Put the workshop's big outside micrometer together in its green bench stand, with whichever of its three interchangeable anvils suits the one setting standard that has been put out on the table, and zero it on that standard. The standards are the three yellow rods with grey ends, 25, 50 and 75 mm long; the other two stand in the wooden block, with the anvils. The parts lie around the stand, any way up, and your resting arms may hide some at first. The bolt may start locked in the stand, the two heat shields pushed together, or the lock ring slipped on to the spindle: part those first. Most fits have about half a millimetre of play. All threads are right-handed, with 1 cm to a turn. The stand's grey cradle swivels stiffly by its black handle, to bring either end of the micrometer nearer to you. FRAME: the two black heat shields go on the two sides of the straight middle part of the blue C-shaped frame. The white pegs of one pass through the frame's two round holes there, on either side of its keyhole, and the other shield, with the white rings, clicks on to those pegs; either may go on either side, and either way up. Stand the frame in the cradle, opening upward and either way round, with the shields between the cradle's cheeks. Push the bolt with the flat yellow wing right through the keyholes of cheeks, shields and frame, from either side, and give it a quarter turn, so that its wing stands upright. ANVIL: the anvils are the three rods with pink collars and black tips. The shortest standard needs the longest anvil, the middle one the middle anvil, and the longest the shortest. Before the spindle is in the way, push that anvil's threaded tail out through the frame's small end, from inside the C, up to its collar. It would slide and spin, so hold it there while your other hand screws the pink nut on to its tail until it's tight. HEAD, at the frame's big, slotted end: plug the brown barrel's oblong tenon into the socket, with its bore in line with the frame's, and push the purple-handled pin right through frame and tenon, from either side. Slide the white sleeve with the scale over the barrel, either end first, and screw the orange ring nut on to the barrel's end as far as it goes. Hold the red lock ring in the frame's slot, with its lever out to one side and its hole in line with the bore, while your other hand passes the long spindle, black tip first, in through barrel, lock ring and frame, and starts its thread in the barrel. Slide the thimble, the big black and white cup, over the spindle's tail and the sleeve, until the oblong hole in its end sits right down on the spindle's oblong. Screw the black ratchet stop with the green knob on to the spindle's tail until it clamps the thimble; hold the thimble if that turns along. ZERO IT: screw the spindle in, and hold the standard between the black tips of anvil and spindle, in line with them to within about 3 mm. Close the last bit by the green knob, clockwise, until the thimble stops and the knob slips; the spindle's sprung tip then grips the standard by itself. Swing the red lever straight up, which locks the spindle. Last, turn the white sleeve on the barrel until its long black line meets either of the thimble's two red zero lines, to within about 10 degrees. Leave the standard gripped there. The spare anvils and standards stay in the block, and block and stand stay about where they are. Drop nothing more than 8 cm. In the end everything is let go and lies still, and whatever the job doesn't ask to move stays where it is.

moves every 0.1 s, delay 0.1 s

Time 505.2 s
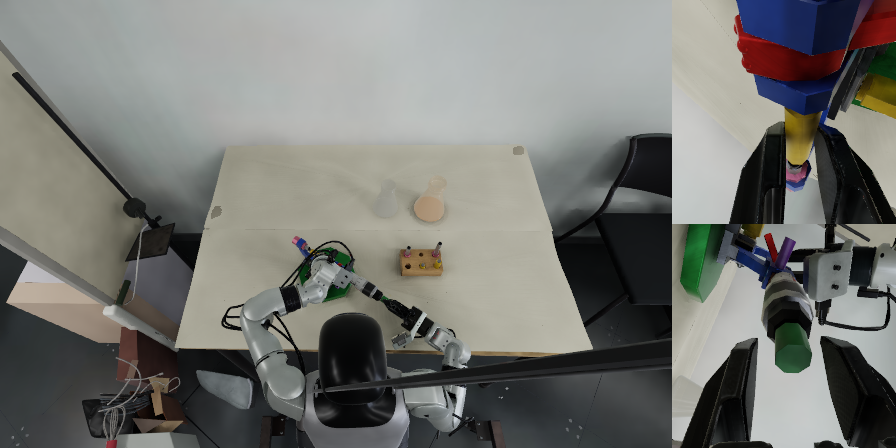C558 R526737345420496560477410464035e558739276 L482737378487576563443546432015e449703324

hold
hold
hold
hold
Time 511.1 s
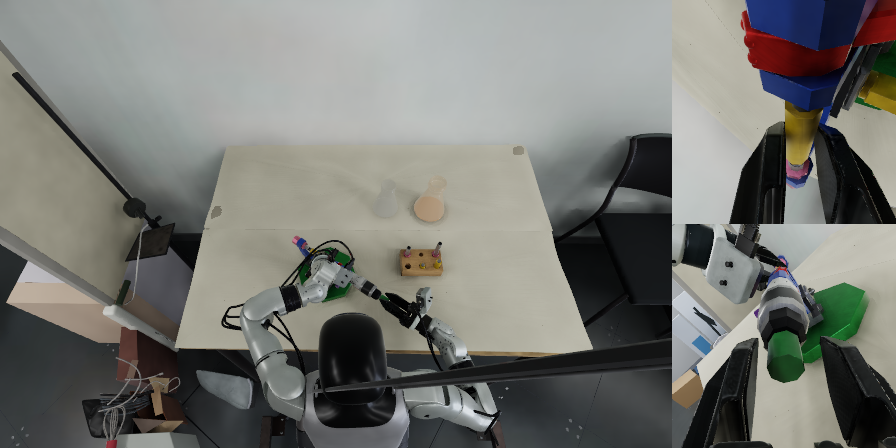C558 R526737346420499560550553568035e573727276 L482737378487576563443547432015e449702324

R497501498540501468500
R498502498540501467500
R498502498540501467500
R498502498540501468500
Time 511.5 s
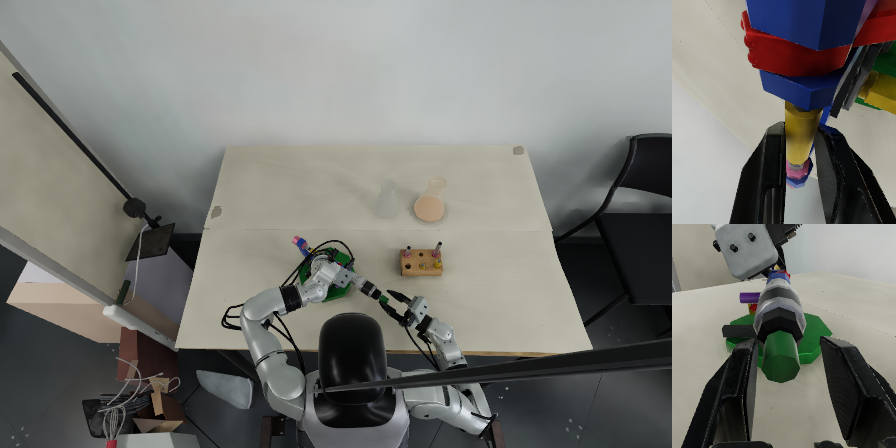C558 R526736346420498560560493579035e571730275 L482737378487576563443547432015e449702324

R498501499540501468500
R498501498540501468500
R498501498540501468500
R498501498540501468500
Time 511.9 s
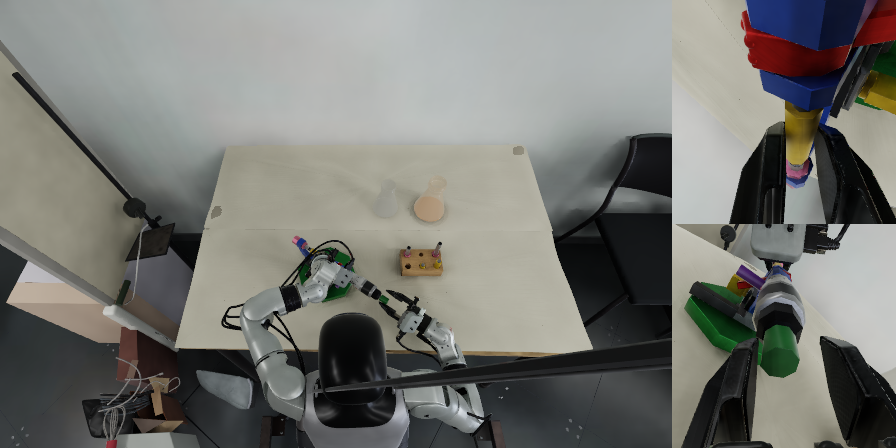C558 R526736347421497561548436560035e568733276 L482737378487576563443547432015e449702324

R498501498540501468500
R498502498540501468500
R499503498539500468500
R499504497538501468500
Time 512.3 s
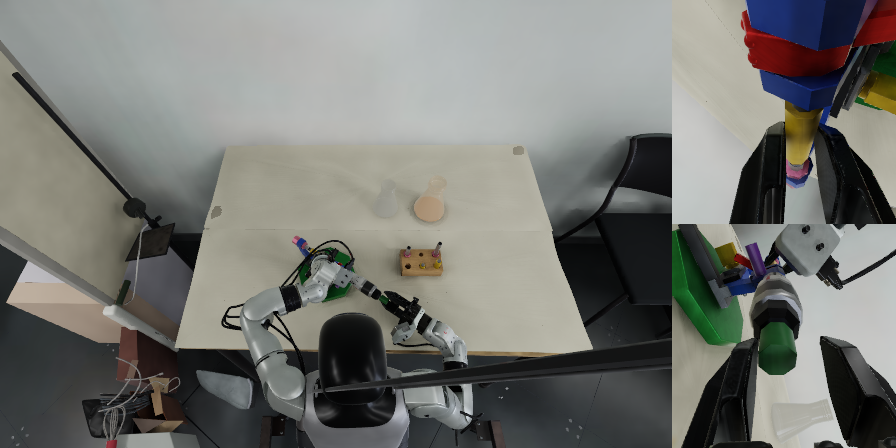C558 R526736347421495561518403515035e563736277 L482737378487576563443547432015e449702324

R499504497538501468500
R498503498538501467500
R499503499525500478500
R498501499512500490500
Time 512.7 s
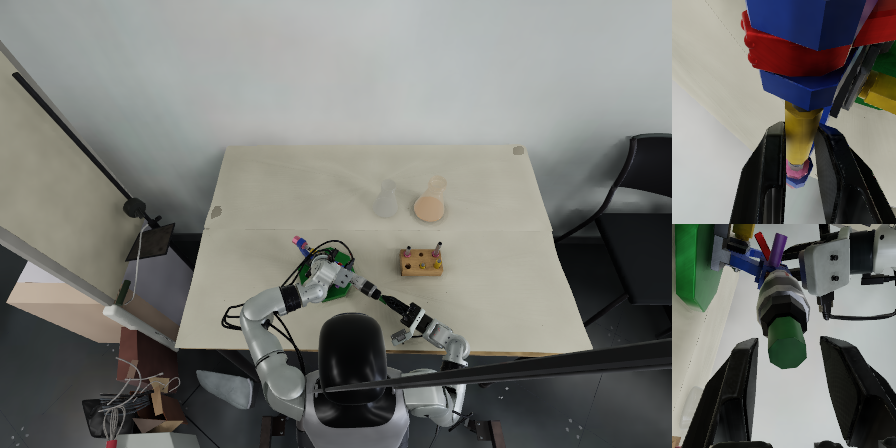C558 R526736347420496560482406470035e559739278 L482737378487576564443547432015e449702324

R497500498503499498500
R496499498
R496499498
R496499498
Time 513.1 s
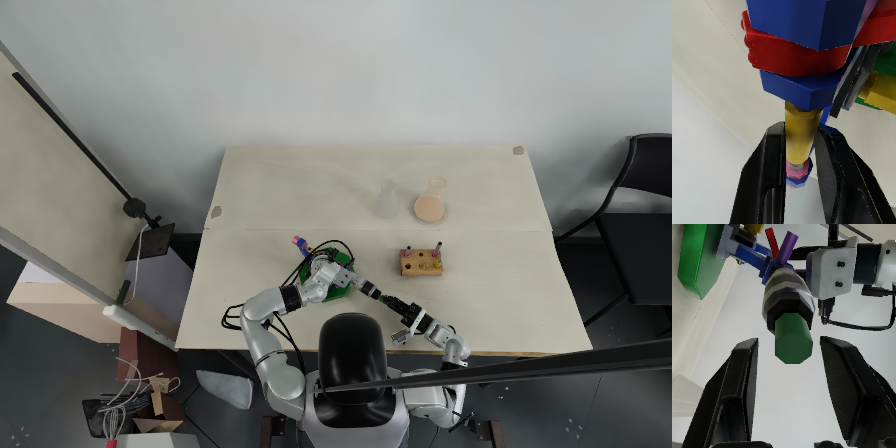C558 R526736347420497560476410464035e559739278 L482737378487576564443547432015e449702324

R496499499
R498500499
hold
hold
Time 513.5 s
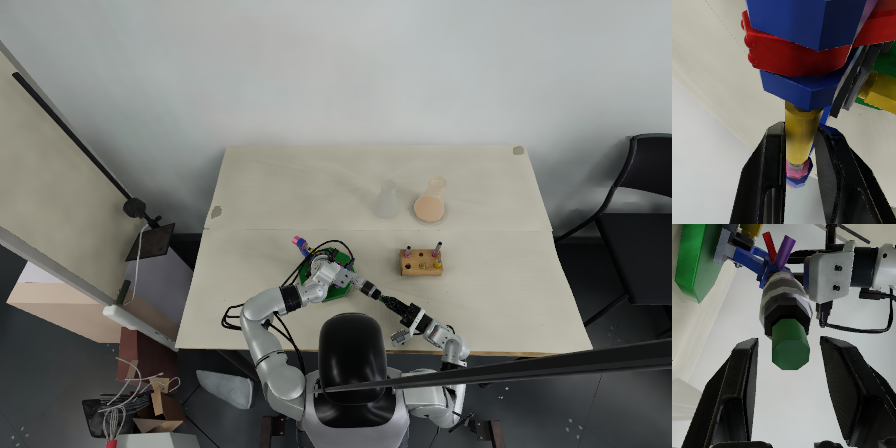C558 R525736346419497559477410464035e559739278 L482737378487576564443547432015e449702324

hold
hold
R499500500
R499501500
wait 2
R499500500500501500465
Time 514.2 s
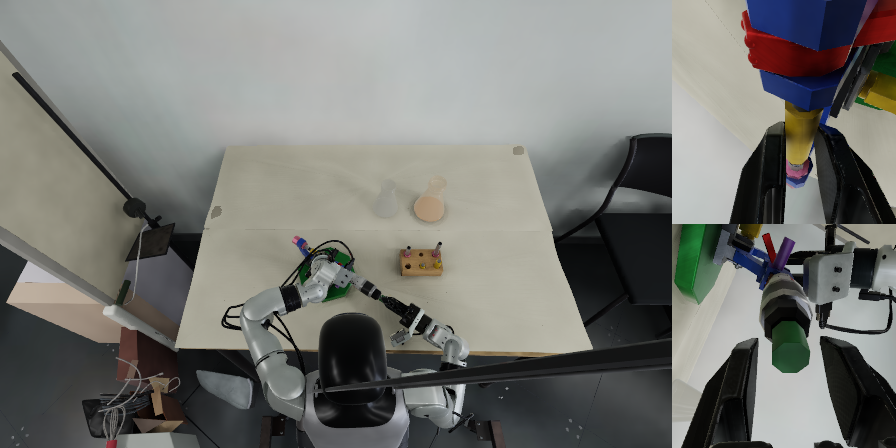C558 R525736346419497559477410464035e559739278 L482737378487576564443547432015e449702324

R499500500500501500465
R500500500500500500480e503498498
R500499500500500500484e504498499
R500499500500500501484
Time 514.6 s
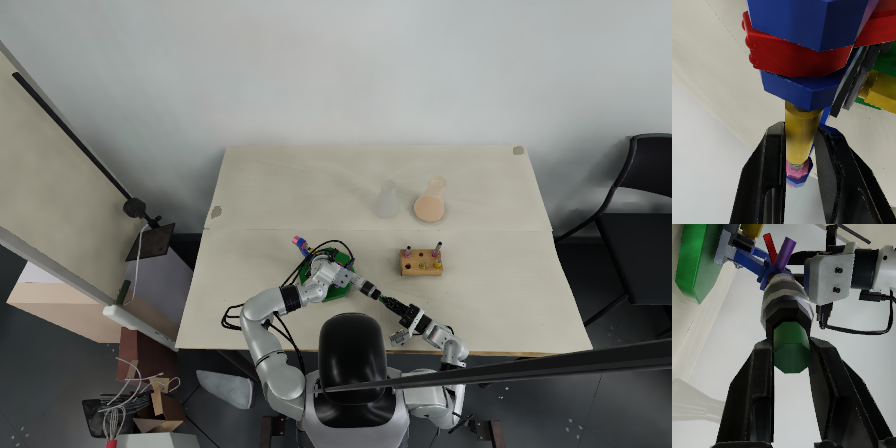C558 R525737346420497559477410463017e558739277 L482737378487576564443547432015e449702324

R500499500500500501484
R500499500489499509490
R500499500479499518490
R500499500472499523490
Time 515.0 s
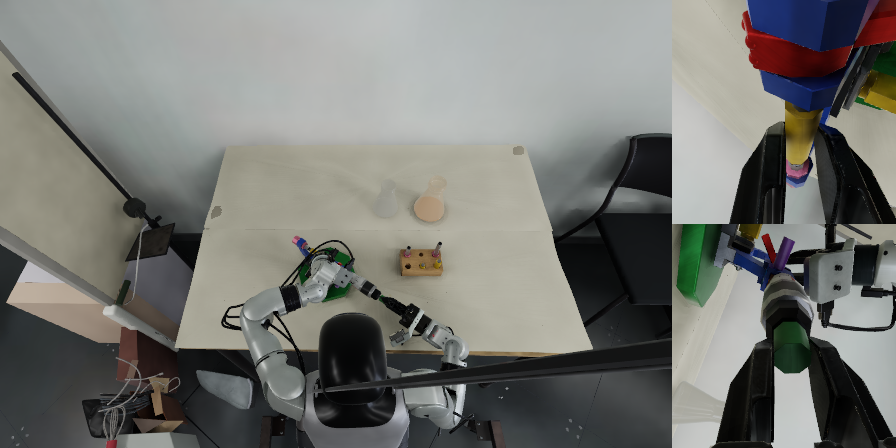C558 R525737346420497560482406471017e559739277 L482737378487576564443547432015e449702324

R500499500471499525490
R500498500470498525490
R500498500470498526490
R499498500469498526490
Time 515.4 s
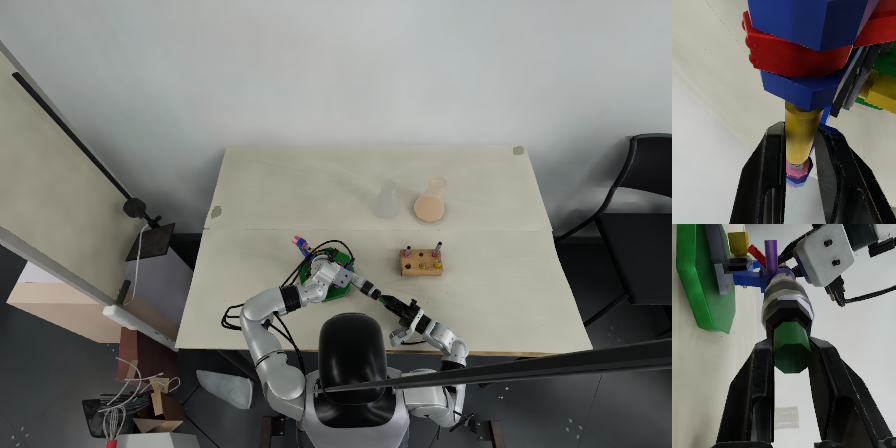C558 R525737346420497560508401507017e560739278 L482737378487576564443547432015e449702324

R499499500469499526490
R500499501469499526490
R500498501469499525490
R500498501469499525490
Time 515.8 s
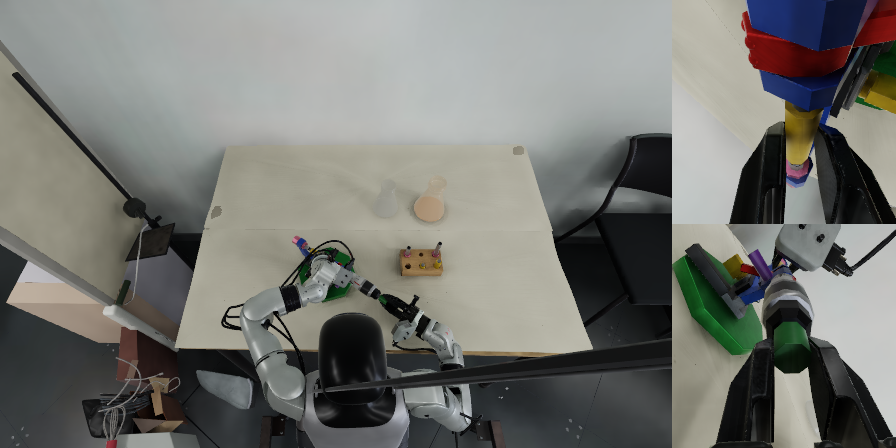C558 R525737346420497560536417543017e564736276 L482737378487576564443547432015e449702324

R499499500469499525490
R499499500469499525490
R499499500469498525490
R500499500471498523490
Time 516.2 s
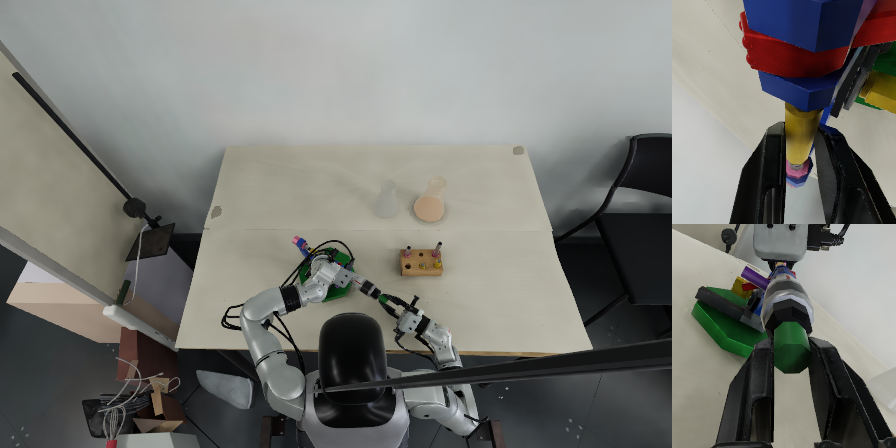C558 R524737346421498561554453569017e566734274 L482737378487576564443547432015e449703324

R500499500472498522490
R499499500473499521490
R499499500473499521490
R499499500474499521490
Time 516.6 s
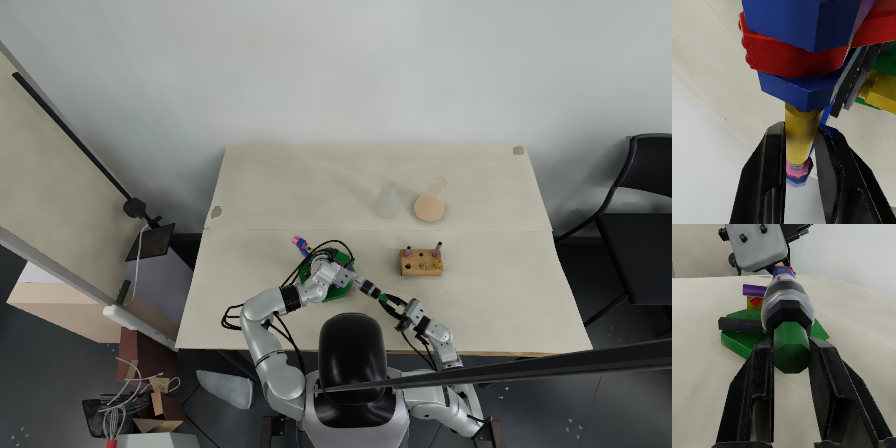C558 R524737346420498561561495579017e568732273 L482737378487576564444547432015e449703324

R499499500474498521490
R500499500474498521490e509492503
R500499500474498520490e509492504
R499498500474498520490
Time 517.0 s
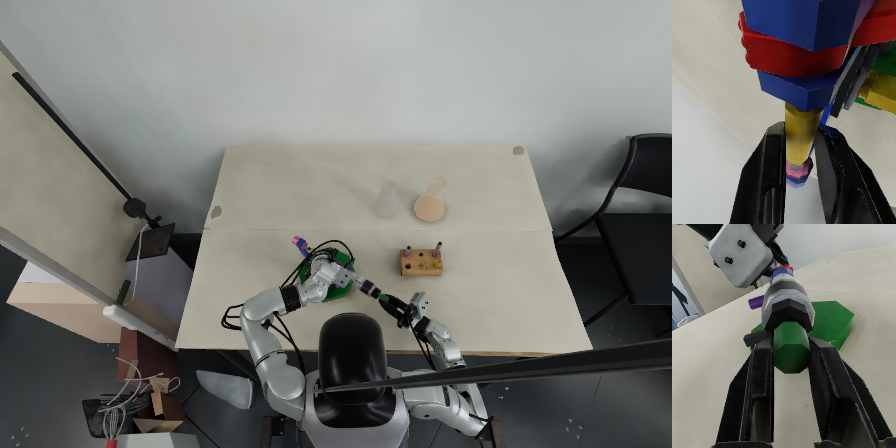C558 R524737346420498560556536575017e570731274 L482737378487576564444547432015e449703324

R499499500473499521490
R499498500473498520490
R499498500474498520490
R500498500474498520490
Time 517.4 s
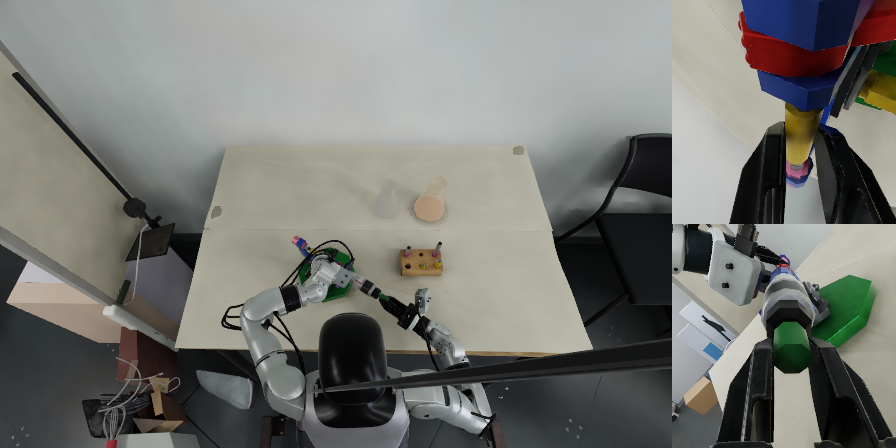C558 R524737346420498560542571557017e572729275 L482737378487576564444547432015e449703324

R500499500474498521490
R500498500483498513490
R500499500493499505490
hold
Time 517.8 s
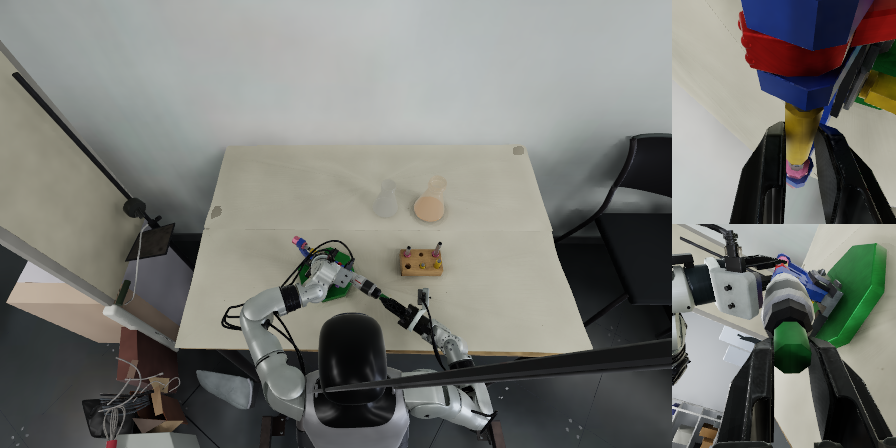C558 R524737346420498560525590535017e572729276 L482737378487576564443547432015e449703324

hold
hold
R500499500500499499514
R500499500500499499514
R500498501500500500510
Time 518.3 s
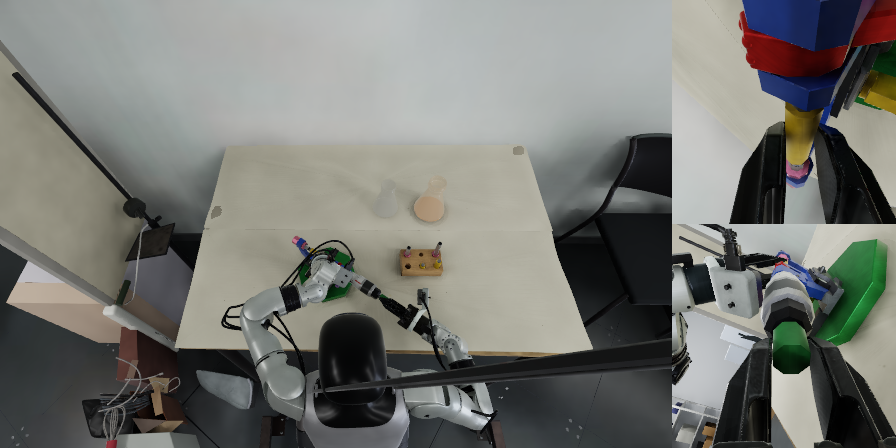C558 R524737345419499559524591535024e572729277 L482737378487576564443547432015e449703324

R502498501
R501498501
hold
hold
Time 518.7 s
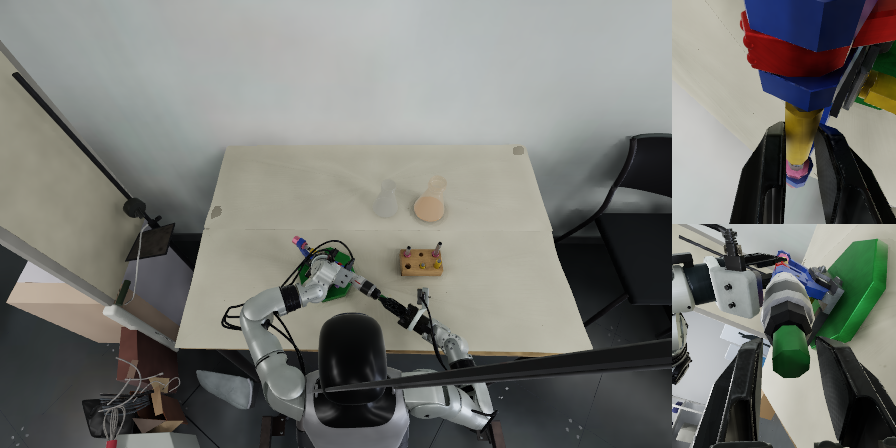C558 R524737346419499559524591535029e572729277 L482737378487576564443547432015e449703324

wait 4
L500500500500499500514
L500500500500499500512
L500500500500500500509
hold
hold
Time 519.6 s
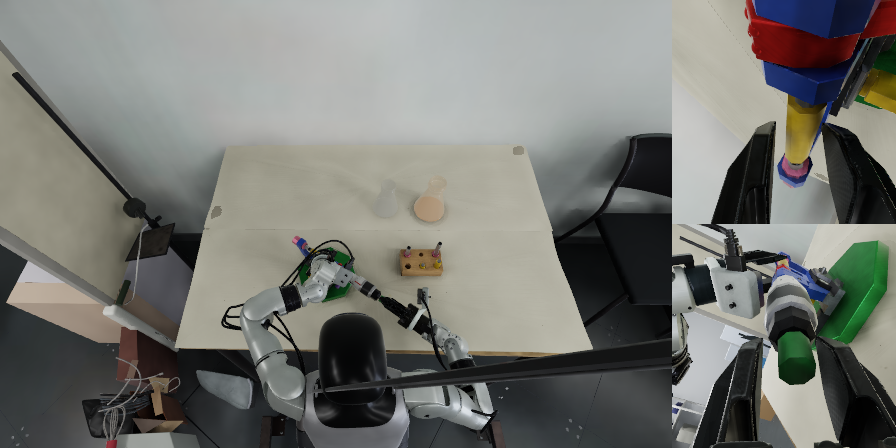C558 R524736346420499559524591535029e572729277 L482736378486576564444547432026e449702324

hold
L502494493
L503487487499500499500
L504481482
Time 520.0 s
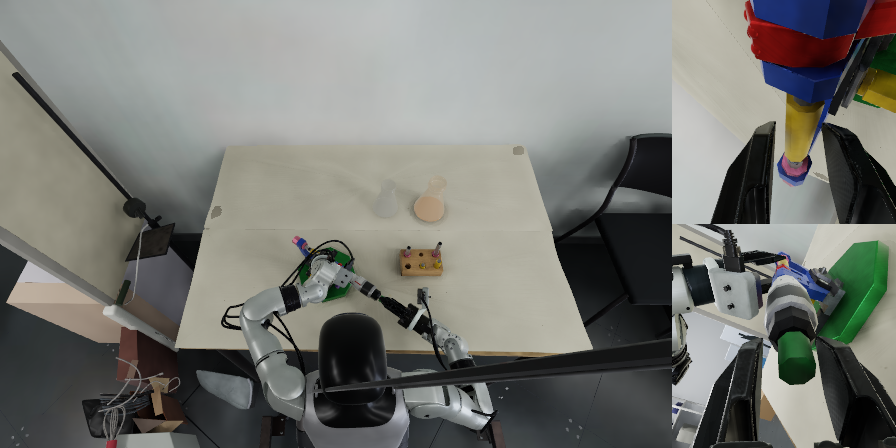C558 R524736346420499559524591535029e572729277 L482735377486576563444547432026e449702324

L503480482
L502487488
L501495494
hold
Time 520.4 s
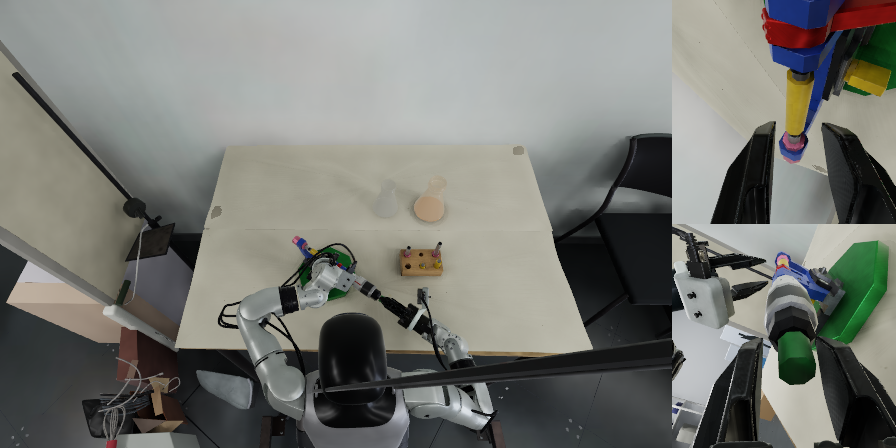C558 R524736346420499559524591535029e572729277 L484730372487577563444547432026e448699324

hold
hold
R512501491 L501492506505500494522
R524501481 L502486512510500489522
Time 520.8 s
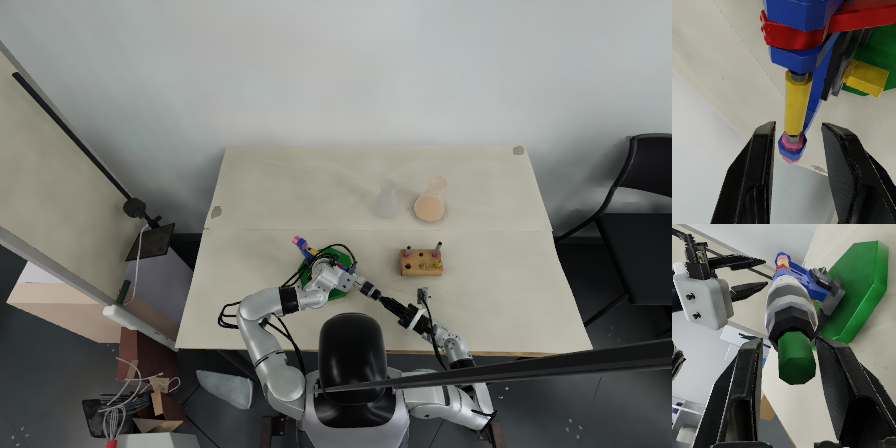C558 R525737345420499559524591534029e573728276 L484729372487576564444548432031e448699324

R521500484501500500500 L502488510509500491511
R510498493 L503491507511501490500
R503499499 L504493505513501488500
R502502500e495506499 L504494503515501486500
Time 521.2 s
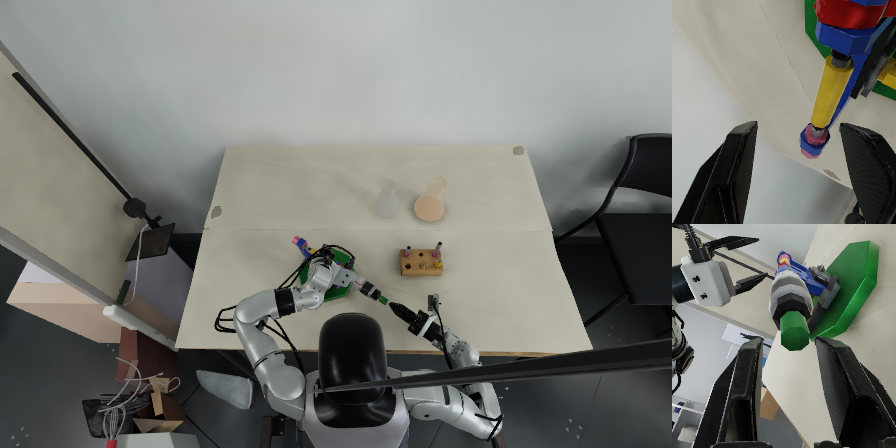C558 R530736341420498560524591535029e575725272 L484726375496569573450562439047e446701323

R501503500e495507499 L505494501516501485500
R501503500 L504496498517501485500
R502503500 L504497496517501485500
R501502500 L505499493517501485500
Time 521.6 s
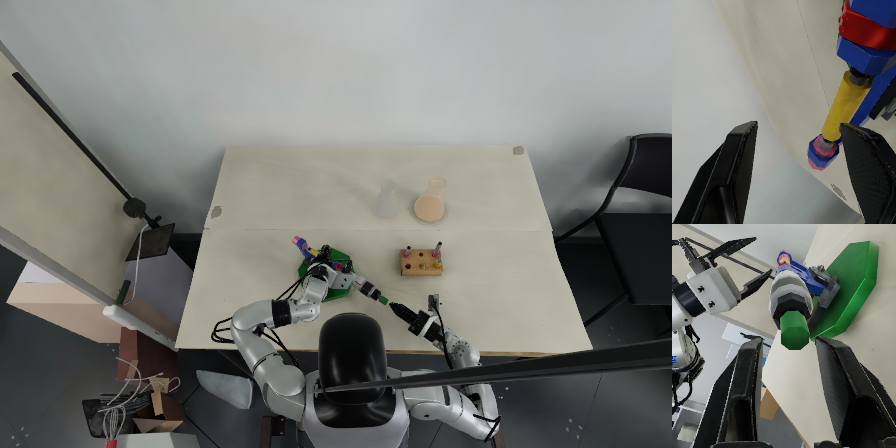C558 R530736341420498560524590535029e574726272 L486726375507554584462579452047e443708319

L505501491517501485500
L506505487517502485500
Re495506500 L506508484517502486500
Re494507500 L507511480517503486500
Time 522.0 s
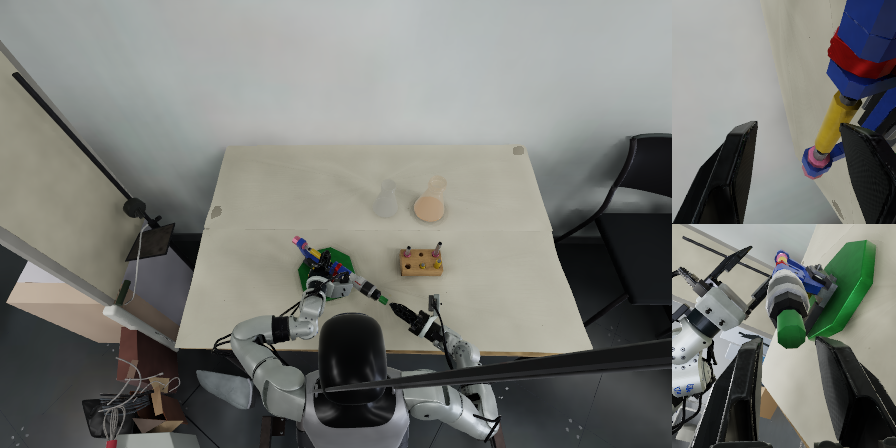C558 R531737341420499560525590535029e573726272 L486728372515534593477593470047e441718313

L507512478518503486500
L507514476516503487500
L507512479514502489500
L505508484510502492500
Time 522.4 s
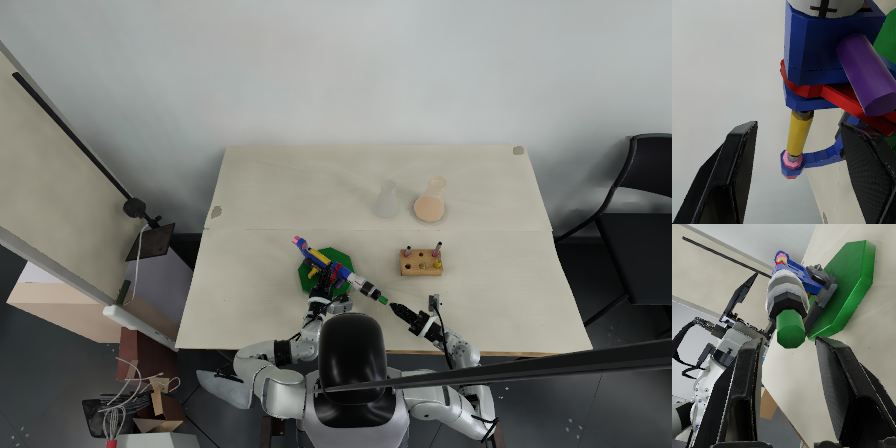C558 R531737341420499560525590535029e572728272 L488734365520512597492599489047e441730303

L505508486507502494500
L505510487504502495500
L505511487502502496500
L505512488501502497500
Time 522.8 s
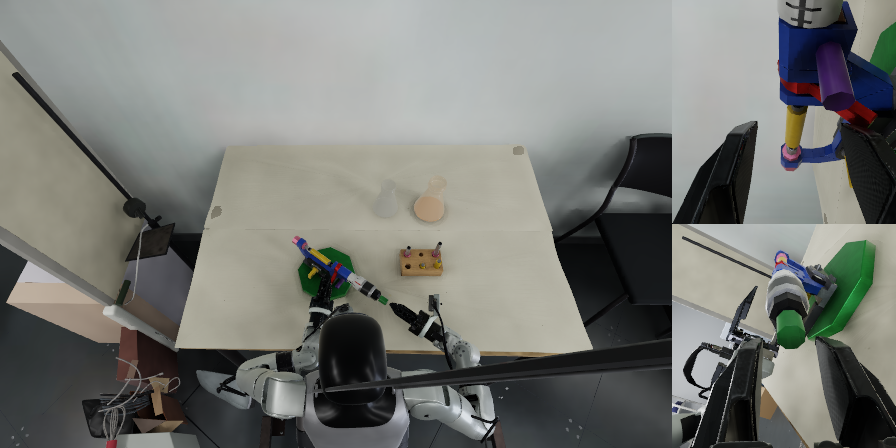C558 R531737341420499560525590535029e572728272 L488736361520500598499600501047e442735297

Re495505500 L506512488500503497500
Re495505501 L506513489499503497500
L506513489498503497500
L506514489498502497500
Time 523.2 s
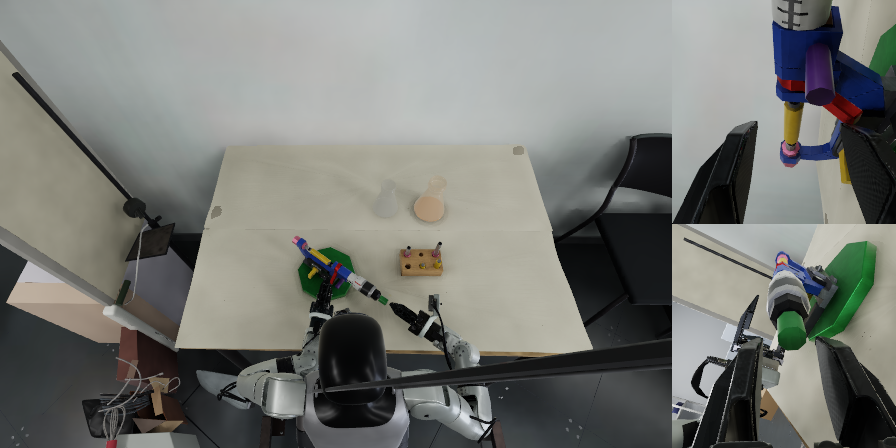C558 R531737341420499560524590535029e571729272 L488737359520494598501600506047e443737293

L506513490497503497500
L505507492498502498500
L504505494498502499500
L504505494
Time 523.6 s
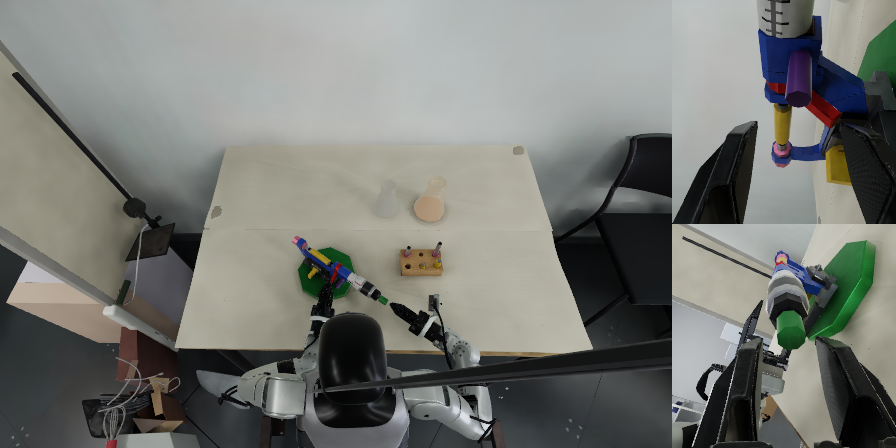C558 R531737341420499560525590535029e571729272 L489739358521494598503600505047e443737292

L504505494498502499500
L504505494498502499500
L504503495
L503502497
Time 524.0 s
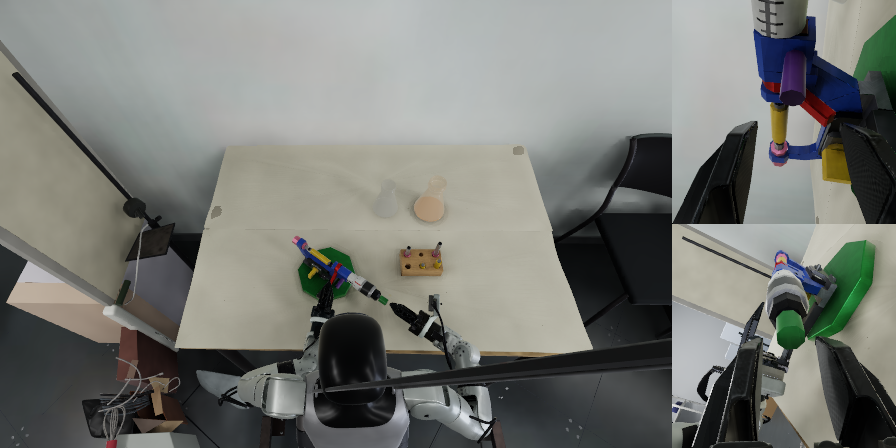C558 R531737341420499560525590535029e571729272 L489740357522495598503600505047e443738291

L502501498
L501501499
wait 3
L503499512
L505498524501500500500
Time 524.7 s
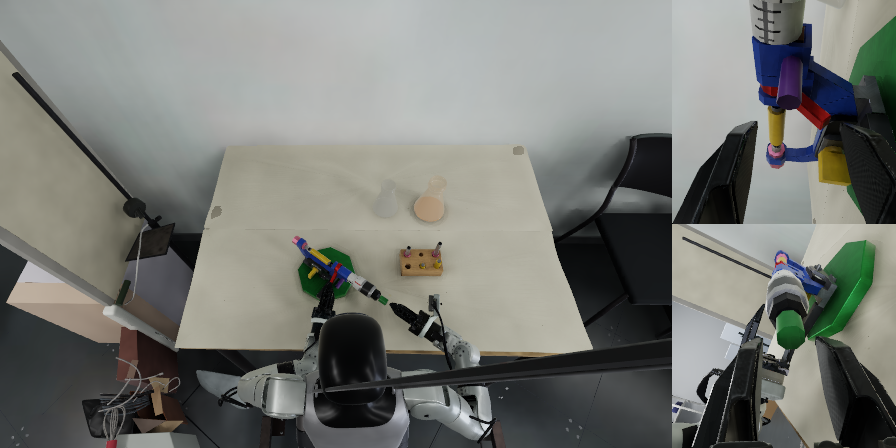C558 R531737341420499560525590535029e571729272 L490740357523496597504600504047e444738291

L503499524
L500501516
L499500509
L499498507
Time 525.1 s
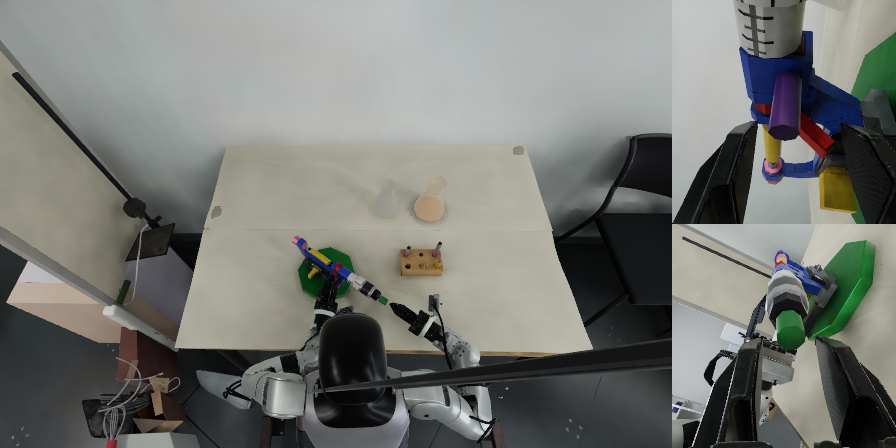C558 R531737341420499560525590535029e571729272 L492741363523496597504600504047e445738295

L496494502
L494492499500499501500
L493488497498499503500
L494488496496499505500
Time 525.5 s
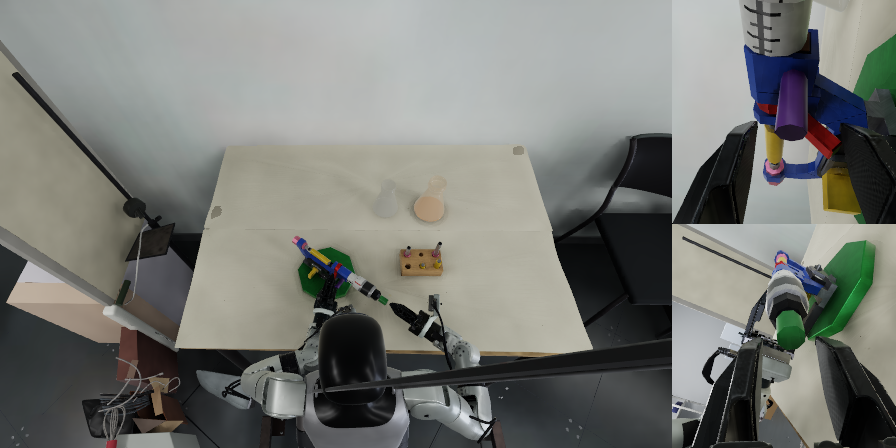C558 R531737341420499560525590535029e571729272 L491740363524497597503600502047e445737296

L496487497493499507500
L496486498492499508500
L497486499489499510500
L497488499487499511500
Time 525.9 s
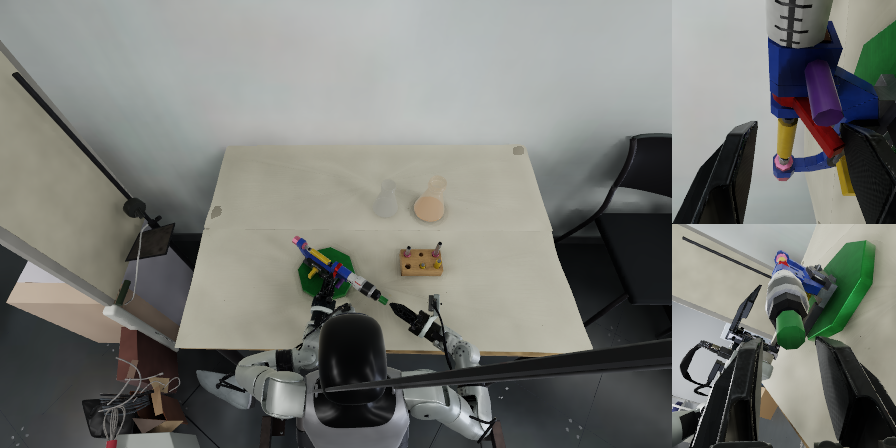C558 R531737341420499560525590535029e571729272 L490736362524510597494599491047e442733300

L497491500488498510500
L496495500489498509500
L497495502490498509500e502491511
L497494503491498508500e502492509
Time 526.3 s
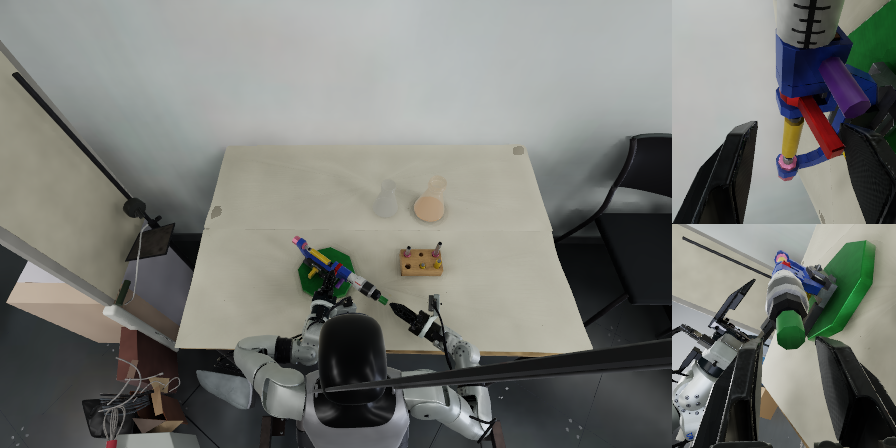C558 R531737341420499560525590535029e571729272 L490734361521528593482595475047e442726309

L498490505492498508500
L498490506492498509500
L499490505491499510500
L498492505490498510500
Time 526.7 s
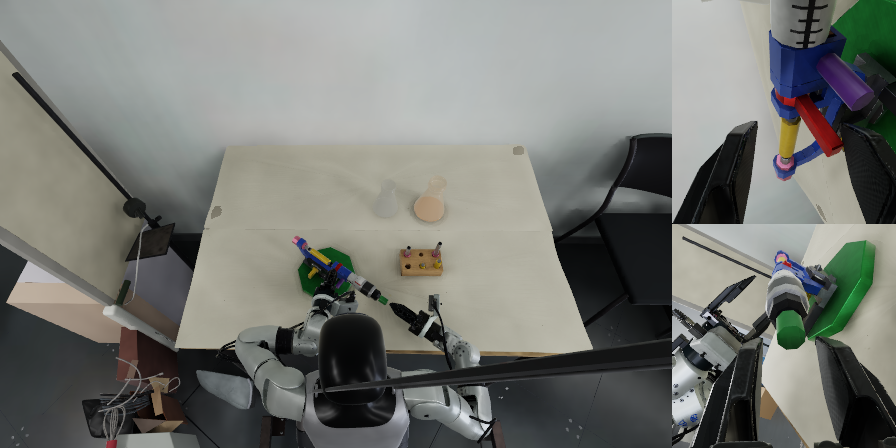C558 R531737341420499560525590535029e571729272 L491733361517543589472588463047e443722313

L498493506488498510500
L498494507487497511500
L499494506486498511500
L498494506486498511500
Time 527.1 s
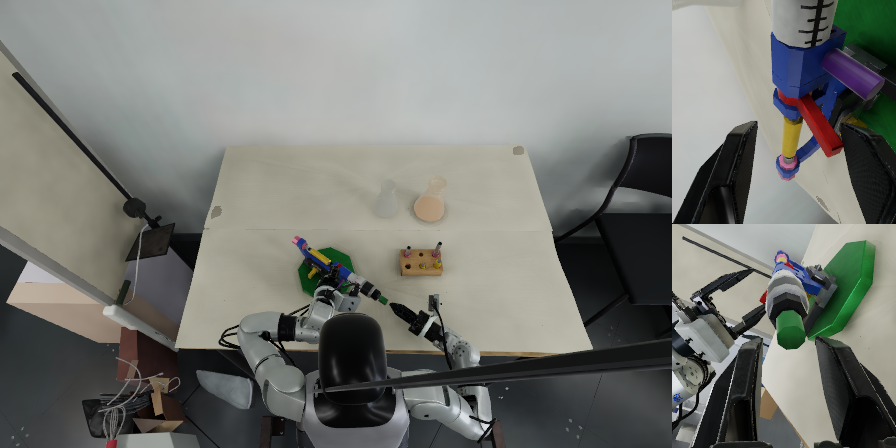C558 R531737341420499560525590535029e571729272 L491731362511558581461577450047e445715319

L497496506491498507460
L498496505496497503460
L498495505500497500467
L498493505502498499486
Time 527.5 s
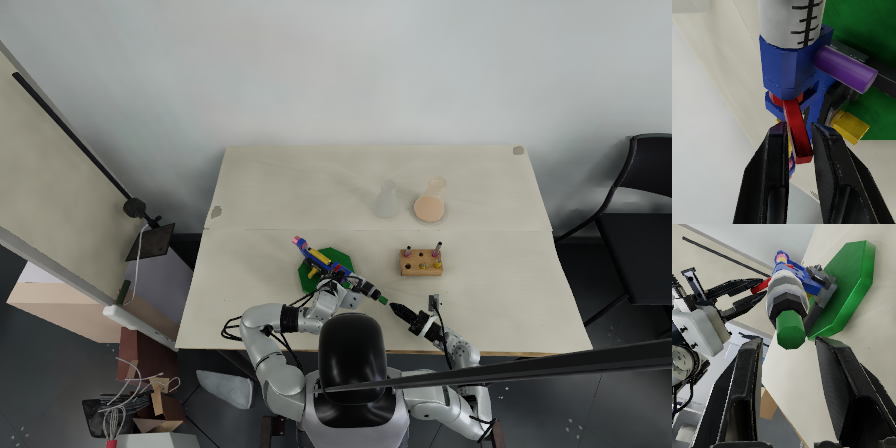C558 R531737341420499560525590535029e571729272 L492731363506567574455568442011e447711322

L496497503500497500492
L496497503500497500492
L496498503500497500492
L498497504496498503492
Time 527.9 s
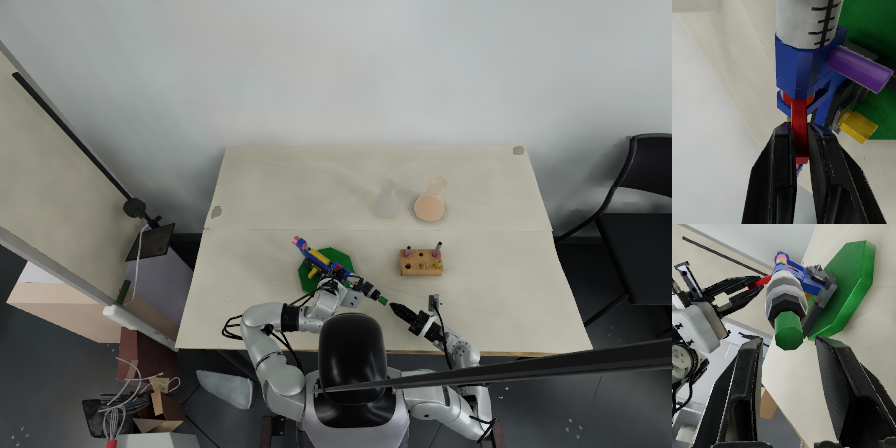C558 R531737341420499560525590535029e571729272 L492730363506566575455568443008e448710322

L499496505492498506492
L500496505489499509492e508473509
L499496504488499510492e509471508
L499497503488499511492
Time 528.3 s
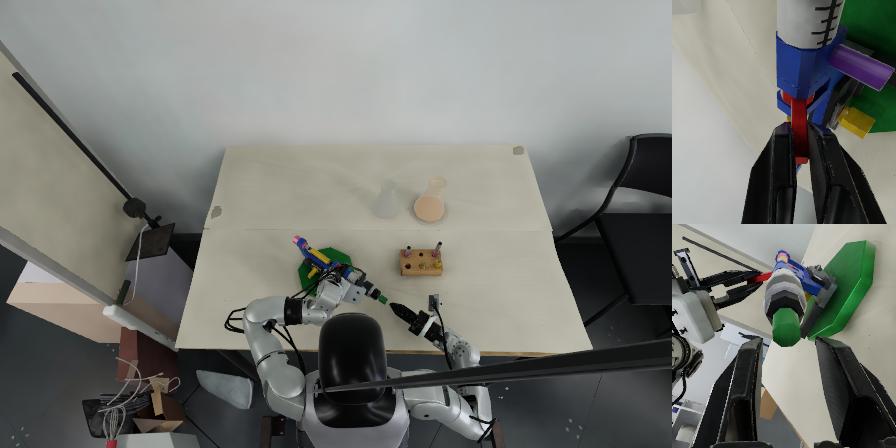C558 R531737341420499560525590535029e571729272 L492729364500574567451559436009e450706324

L500497504488499510492
L500496504488499510492
L500496504487499510492e513477504
L500496505487499510492e515475503
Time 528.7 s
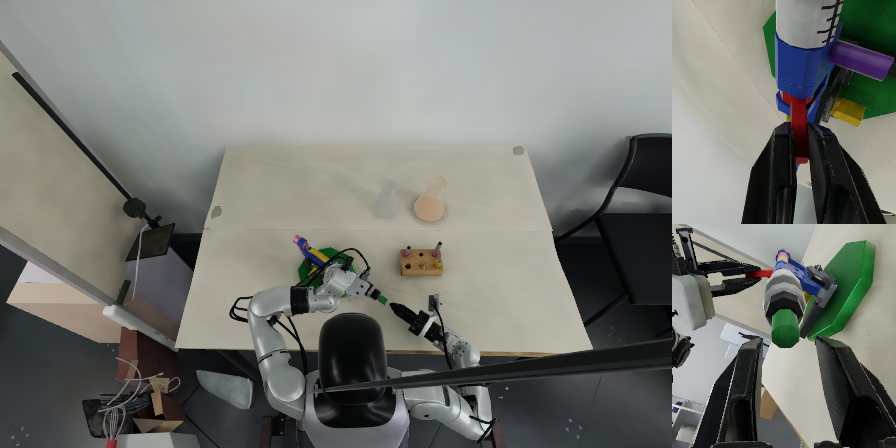C558 R531737341420499560525590535029e571729272 L493728365491583556445542428009e455699327

L500497505488499510492
L499498504492499507492
L498498502497499504492
L498498501
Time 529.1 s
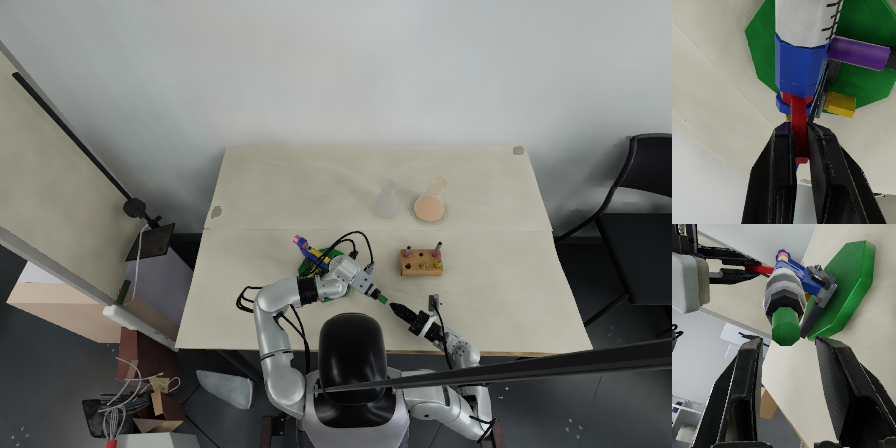C558 R531737341420499560525590535029e571729272 L494728366483588545442528424009e459693328

L498498501
L498498501
L498498501
L498498501
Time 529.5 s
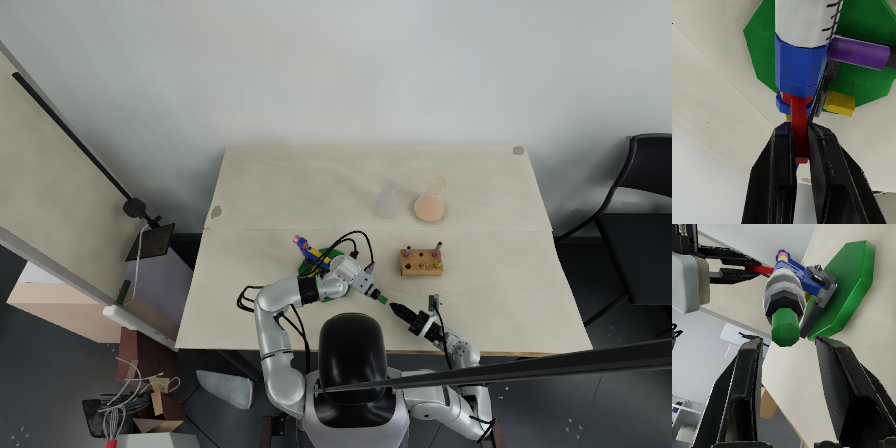C558 R531737341420499560525590535029e571729272 L494728366482588544441527424009e460693328

L498498501
L498498501
L498499501
L499499501
L499499501
L499499501
hold
L500500501500500499492
L500500500500500499516
L500500500500500499516e500495499
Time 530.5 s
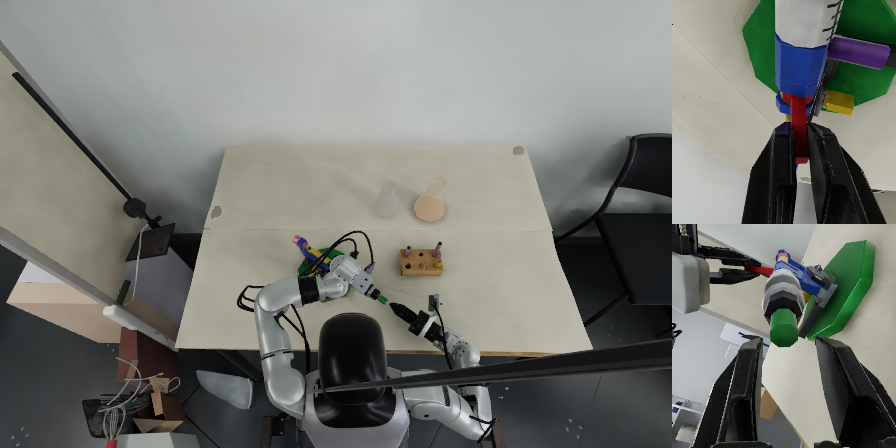C558 R531737341420499560525590535029e571729272 L493728366481588544442526423010e460692328

L502500501500501499511e500495499
L507504497499503499500
L506504497498503500500
L504502498
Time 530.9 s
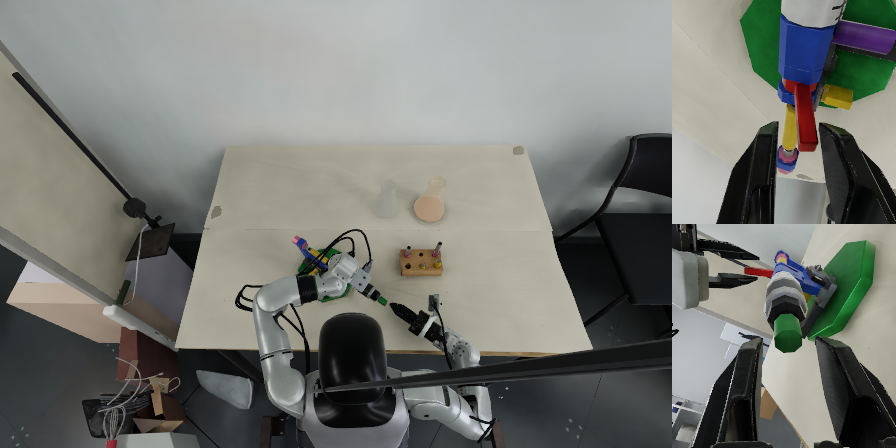C558 R531737341420499560525590535029e571729272 L492727367481588544443526422023e459691327

L502502499
L504488493
L506474486
L505478487
